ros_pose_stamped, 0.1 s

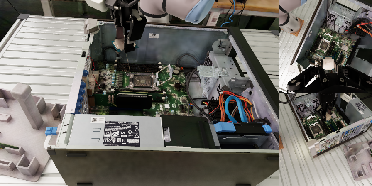R 379 -110 201, 0 0 -100, 91 42 0, 44. Camera 810 -105 492, -67 7 -73, 2 100 8
pose: {position: {x: 0.3785, y: -0.1096, z: 0.2013}, orientation: {x: 0.538, y: 0.843, z: -0.001, w: 0.001}}
gripper: {position: 0.0443}

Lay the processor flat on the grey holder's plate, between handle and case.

pose: {position: {x: 0.3869, y: -0.1216, z: 0.2072}, orientation: {x: 0.512, y: 0.859, z: 0.000, w: 0.003}}
gripper: {position: 0.0336}
